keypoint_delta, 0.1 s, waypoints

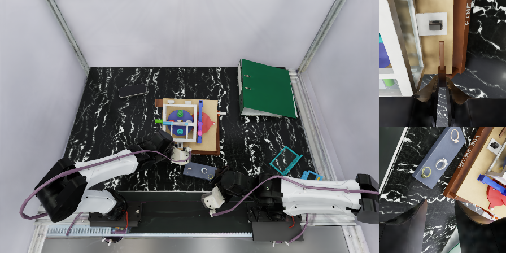R 105 864 293, -56 73 38, -46 -66 59, 40. L -118 894 432, 31 77 55, -6 59 -80, 10. Camera 968, -1 86 51, 100 1 0

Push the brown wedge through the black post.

R499500499499497505505503500 L503505505498490516496501499
